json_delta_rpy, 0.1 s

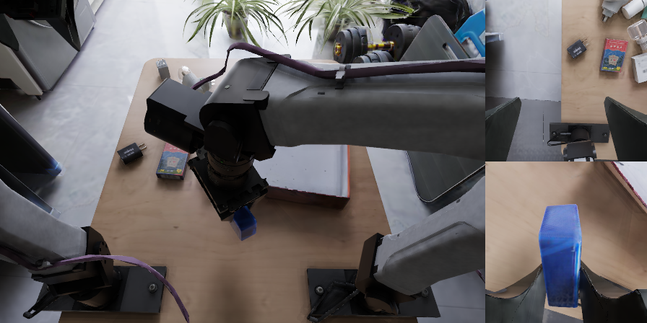R 106 1 109, 20 11 -97, 54 -84 2, 29. L 277 280 307, 48 2 -88, 2 -100 -1, 87. Camera -107 -14 547, 58 1 -82, 1 -100 0

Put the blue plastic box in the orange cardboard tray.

{"right": {"position": {"x": 14.6, "y": -9.5, "z": 3.8}, "rotation": {"roll": 0.1, "pitch": -0.3, "yaw": -1.3}, "grip": 0.00}}
